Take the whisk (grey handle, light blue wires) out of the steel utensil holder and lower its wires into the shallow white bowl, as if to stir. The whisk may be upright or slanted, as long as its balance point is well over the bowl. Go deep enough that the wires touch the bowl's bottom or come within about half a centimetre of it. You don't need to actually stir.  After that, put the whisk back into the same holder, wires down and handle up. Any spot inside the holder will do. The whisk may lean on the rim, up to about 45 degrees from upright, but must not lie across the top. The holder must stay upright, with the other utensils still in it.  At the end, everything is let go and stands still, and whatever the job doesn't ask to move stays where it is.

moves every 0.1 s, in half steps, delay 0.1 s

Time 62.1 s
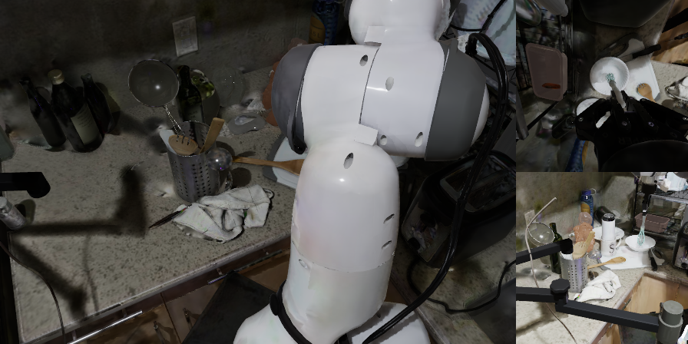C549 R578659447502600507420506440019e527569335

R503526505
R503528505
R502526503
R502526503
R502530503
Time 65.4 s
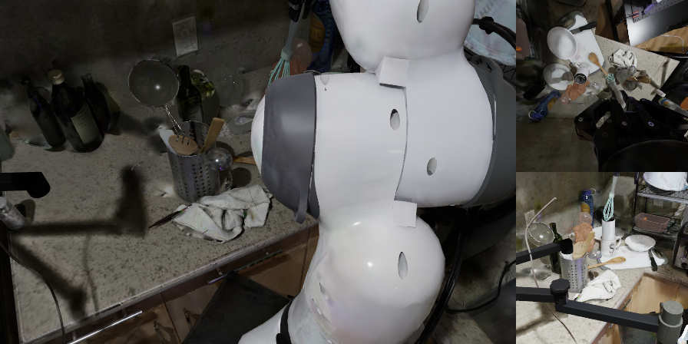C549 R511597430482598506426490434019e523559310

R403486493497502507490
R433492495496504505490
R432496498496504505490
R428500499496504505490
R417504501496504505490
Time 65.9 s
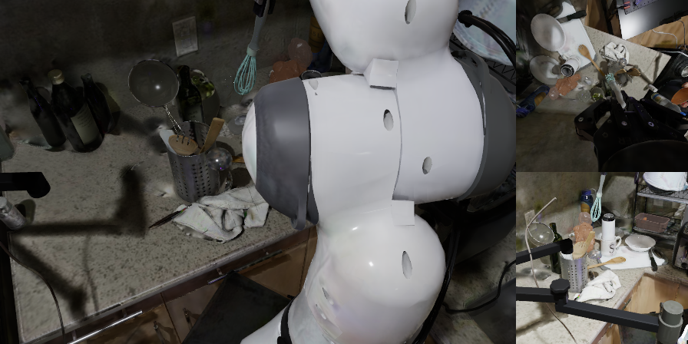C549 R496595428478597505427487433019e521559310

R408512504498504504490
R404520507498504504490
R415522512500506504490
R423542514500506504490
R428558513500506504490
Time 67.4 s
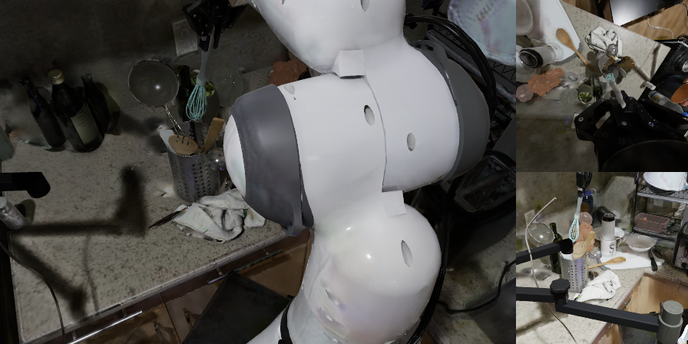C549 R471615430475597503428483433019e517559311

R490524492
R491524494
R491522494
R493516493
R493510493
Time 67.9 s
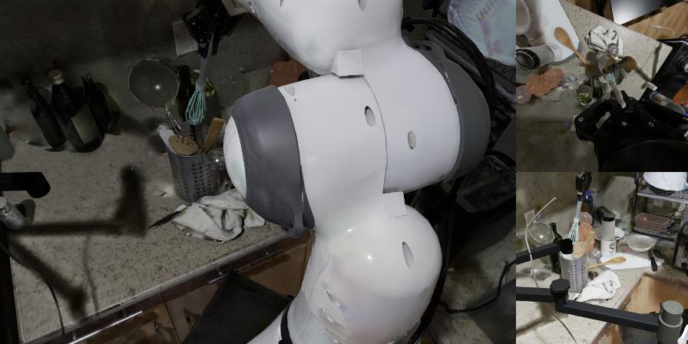C549 R471618429475597503428483433019e517559311

R494506494
R494506494
R494506494
R494506494
R494506494
R494506494
R496506493
R498504494
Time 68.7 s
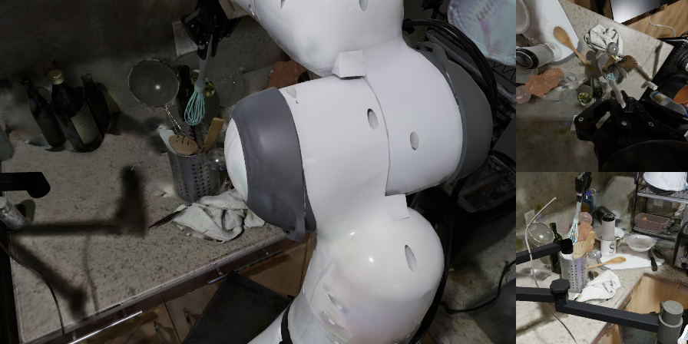C549 R470618429475597504427484434019e518559310

R502502496
hold
hold
hold
hold
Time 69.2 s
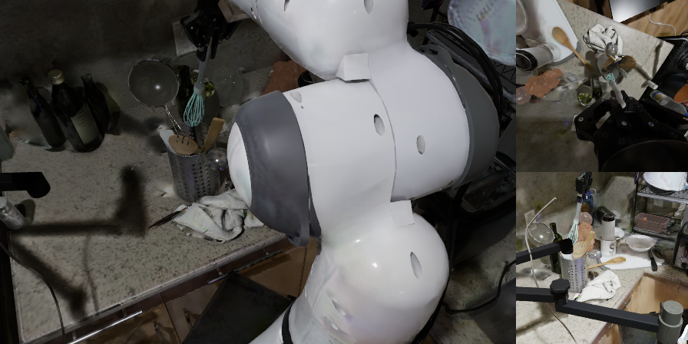C549 R470619428474597504426483434019e518559309

hold
hold
R498506501
R498512501
R501518502
R501520502
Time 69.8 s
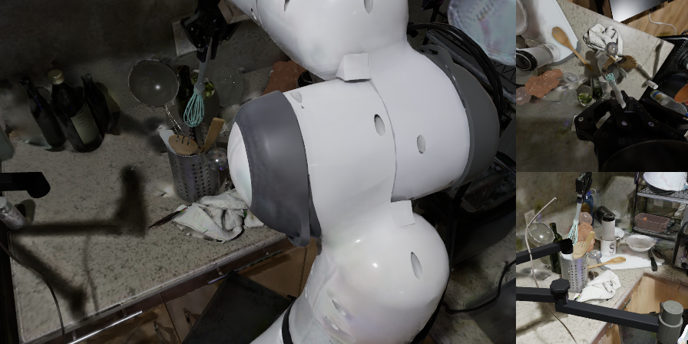C549 R470620428474597505426484435019e518559309

R501520502
R500520500
R500520500
R500522500
R500520500
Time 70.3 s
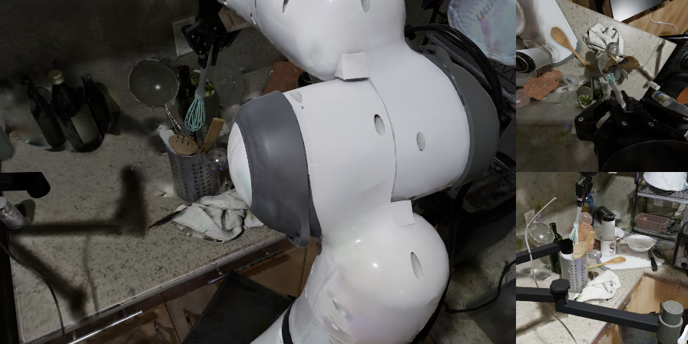C549 R470624429475597505426484435019e518559309

R500520500
R500520500
R500520500
R500520500
R500520500
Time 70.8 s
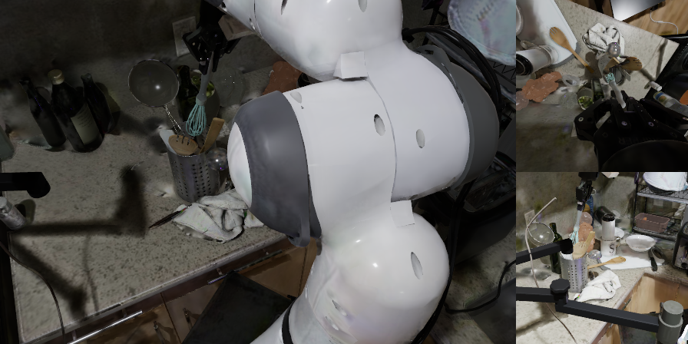C549 R470627428475597505425483436019e518559309

R498520501
R497520502
R497520502
R495520503
R495522503
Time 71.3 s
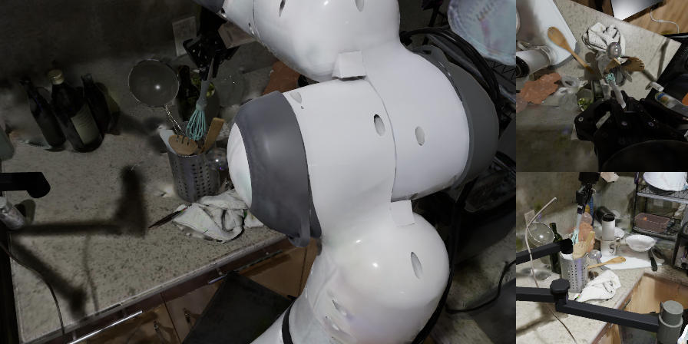C549 R470631428475597505425483436019e518559309

R496522505
R496522505
R494522506500494500490
R494522506500494500490
R494524509500494500490
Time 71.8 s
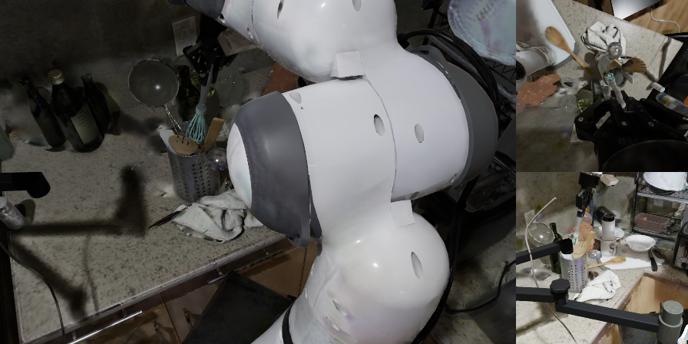C549 R469634428475597505425483437019e518559309

R494526509502494499490
R495526510502494499490
R494526509500492500490
R494526509500492500490
R493526512500494500490
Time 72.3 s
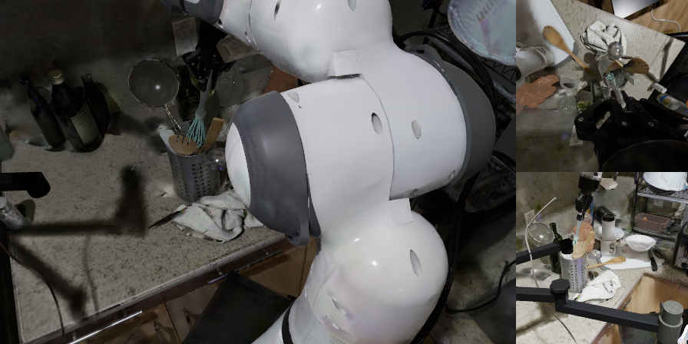C549 R469638428475597504425483437018e518559309

R493522512502494499490
R493522512502494499490
R494522509502494499490
R494524509500494500490
R494526509500494500490
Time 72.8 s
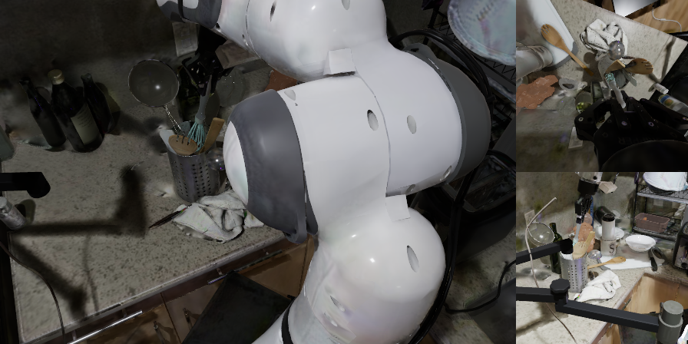C549 R468641428475597505424483437018e517559310

R494526509500492500490
R492526510500492500490
R492526510502492499490
R491526508502494499490
R493528507500494500490
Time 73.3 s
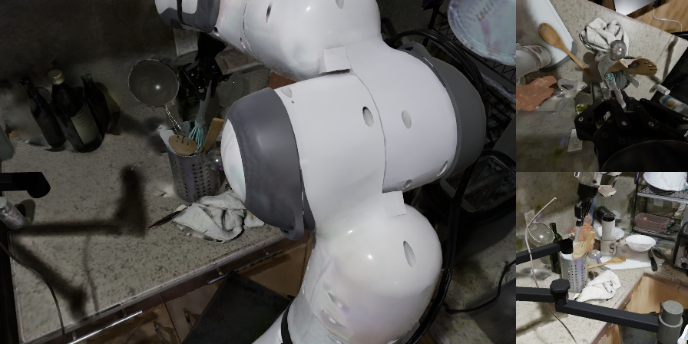C549 R467644429475597505424484437018e517559311

R494528506500494500490
R494528506500492500490
R493530504500492500490
R493528504500492500490
R494528502499492498490
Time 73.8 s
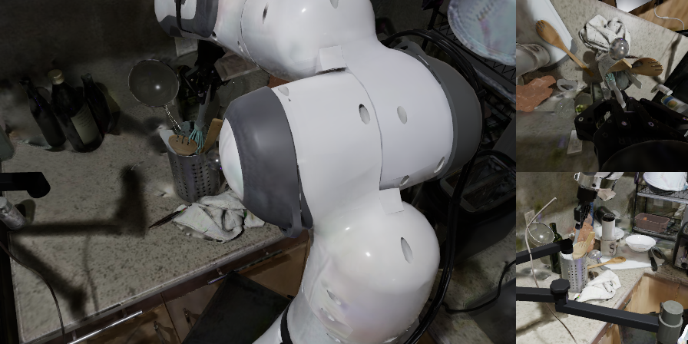C549 R467648429474597506424484437019e516560312

R494528502499492498490
R494524502497492499490
R496526500497492499490
R497530502497492499490
R497530502497492499490
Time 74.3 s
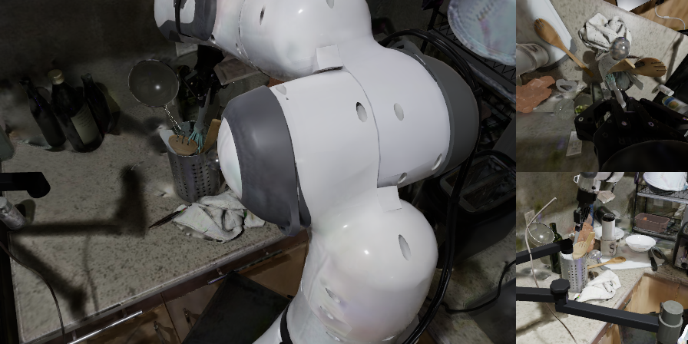C549 R466649429475597506424484436019e516560312

R497536502497494499490
R497540502499494498490
R497538502499492498490
R495534503499492498490
R495538503499492498490
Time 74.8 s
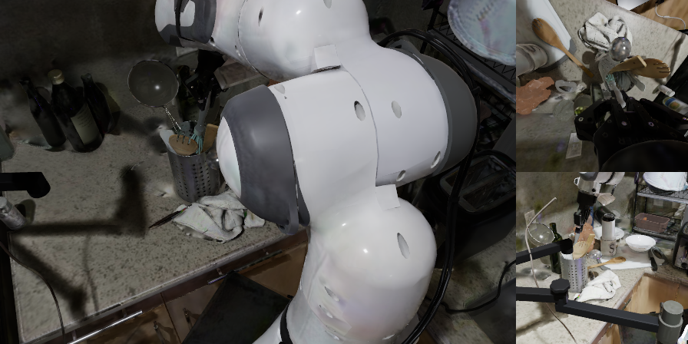C549 R466651429474596506424484437019e516560313

R500500500500500500490
hold
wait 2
R500500500500500500525
R500500500500500500525
R500500500500500500525
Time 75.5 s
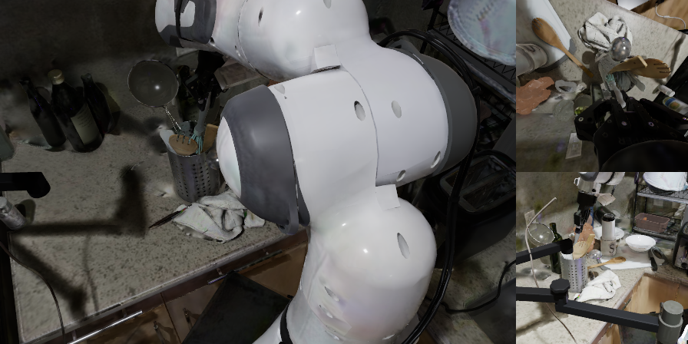C549 R466651429474596506424484437026e516560313

R500500500500500500517
R500500500500500500508
hold
hold
hold
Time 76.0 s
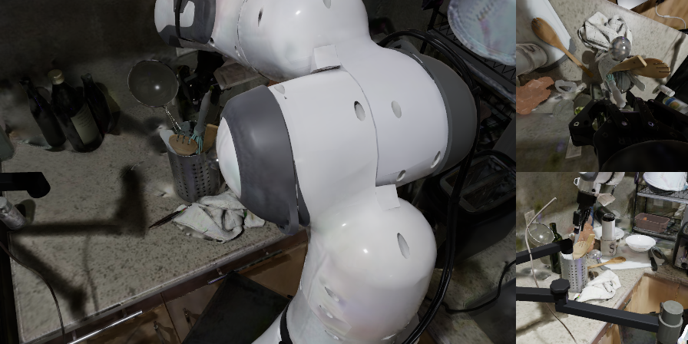C549 R466651429474596506424484437043e516560313

hold
hold
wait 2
R508474497
R514446496
R523420492
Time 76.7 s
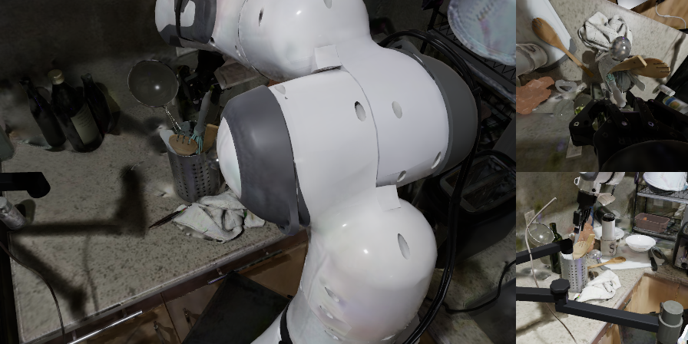C549 R467650429474596507424484437043e516559311

R529402486
R539394475496498498540
R545394466495498496540
R538426474496498493540
R529458482496498493533
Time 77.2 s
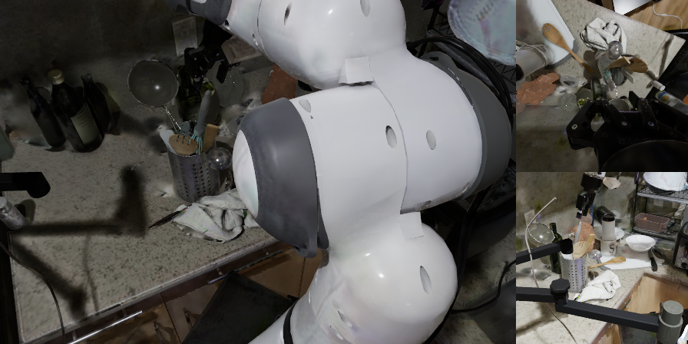C549 R471631426471595508425483436063e520558305

R518488491494498494524
R514502496493500493515
R513506499493500493507
R513506499493500493500
R512506500494498494500
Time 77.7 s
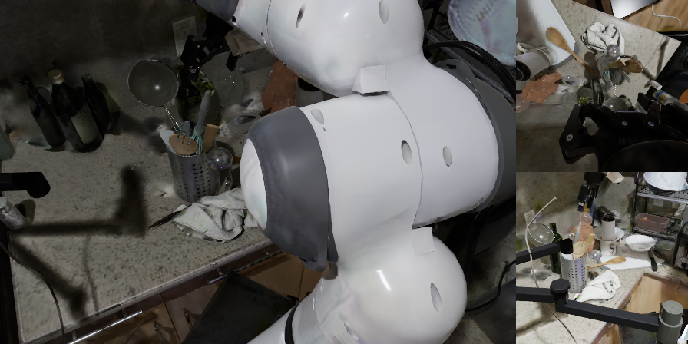C549 R472629425472596508424483437087e521558303

R512506500494498494500
R512506500494498494500
R512504500496498493500
R512504500494498494500
R512506500494498494500
R512506500494498494500
R512504500494498494500
R512504500494498494500
R512506500494498494500
R512506500494498494500
R512506500494498494500
R512506500494498494500
R512506500494498494500
R511504502496498493500
R506500506
R500498507
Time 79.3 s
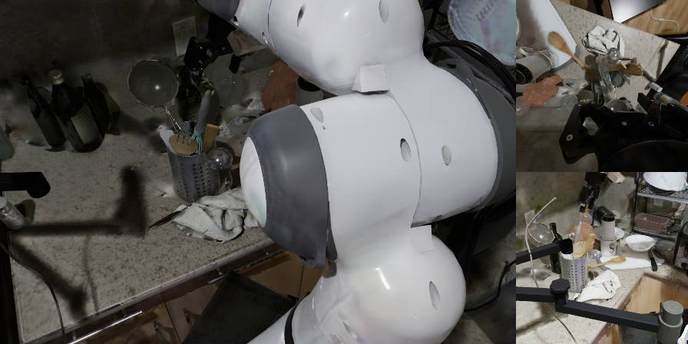C549 R474630424474596506424483437087e521558303

R496498505
R496498505
R497498502
R497496502
R497496502
R497496502
R497498502
R497498502
R497498502
R497498502
R497498502
hold
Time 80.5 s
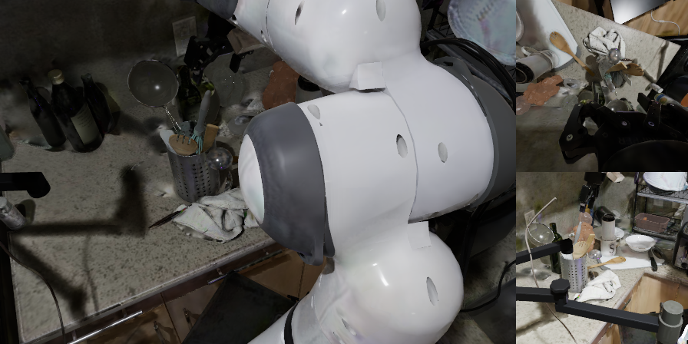C549 R474630425474596506425484436087e521558304

hold
hold
hold
hold
hold
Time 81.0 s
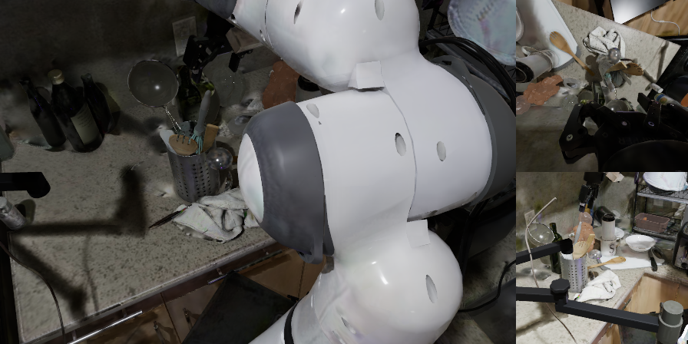C549 R473630425474597506425484436087e520558304

done
